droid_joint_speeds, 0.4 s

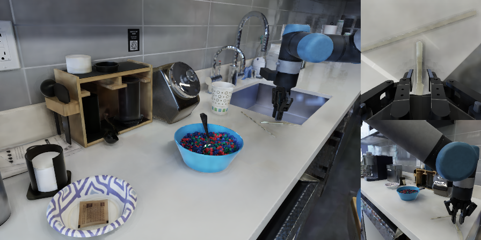R joints -243 -74 106 -122 -90 -89, 364 -429 37, -1 1 -100, 43 -90 -1, 23. Camera 347 470 356, 37 -84 -40, -90 -43 6

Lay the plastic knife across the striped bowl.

[-0.01, 0.01, 0.03, -0.04, 0.00, -0.01, 0.73]
